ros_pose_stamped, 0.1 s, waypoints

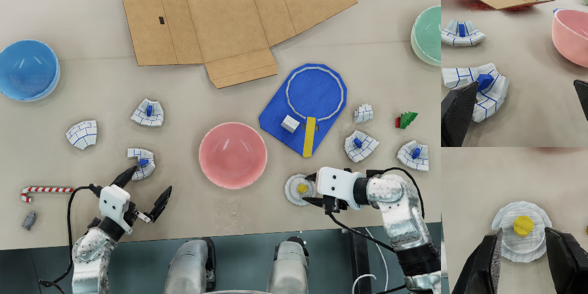R 225 -168 33, 16 69 -71, 97 -23 -1, 36. L 257 143 42, 78 -58 -25, -54 -82 19, 82. Camera 140 12 826, 22 -1 -98, -5 -100 0
right_pose: {position: {x: 0.2252, y: -0.1680, z: 0.0325}, orientation: {x: -0.726, y: -0.571, z: -0.298, w: 0.240}}
right_gripper: {position: 0.0357}
left_pose: {position: {x: 0.2573, y: 0.1428, z: 0.0418}, orientation: {x: 0.770, y: -0.171, z: 0.562, w: 0.249}}
left_gripper: {position: 0.0820}

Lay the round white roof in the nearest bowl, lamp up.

right_pose: {position: {x: 0.2273, y: -0.1599, z: 0.0247}, orientation: {x: -0.726, y: -0.571, z: -0.298, w: 0.241}}
right_gripper: {position: 0.0363}
left_pose: {position: {x: 0.2573, y: 0.1428, z: 0.0420}, orientation: {x: 0.770, y: -0.171, z: 0.562, w: 0.249}}
